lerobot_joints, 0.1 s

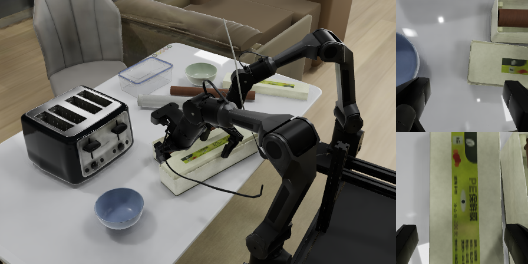R joints 41 106 -76 14 40 -36, 303 22 86, 15 38 -91, 95 -33 2, 84. L joints -14 84 -63 0 48 -5, 325 201 175, 46 -12 -88, -26 -97 -1, 71. Camera -233 948 939, 43 -67 -60, -84 -54 0
{"right_j1.pos": 41.1, "right_j2.pos": 106.2, "right_j3.pos": -76.4, "right_j4.pos": 14.5, "right_j5.pos": 39.8, "right_j6.pos": -36.0, "right_grip.pos": 95, "left_j1.pos": -14.3, "left_j2.pos": 84.2, "left_j3.pos": -63.3, "left_j4.pos": 0.5, "left_j5.pos": 48.4, "left_j6.pos": -4.6, "left_grip.pos": 81}

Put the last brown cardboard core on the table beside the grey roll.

{"right_j1.pos": 40.9, "right_j2.pos": 105.9, "right_j3.pos": -77.1, "right_j4.pos": 14.4, "right_j5.pos": 40.5, "right_j6.pos": -36.0, "right_grip.pos": 95, "left_j1.pos": -14.3, "left_j2.pos": 84.2, "left_j3.pos": -63.3, "left_j4.pos": 0.5, "left_j5.pos": 48.4, "left_j6.pos": -4.6, "left_grip.pos": 80}
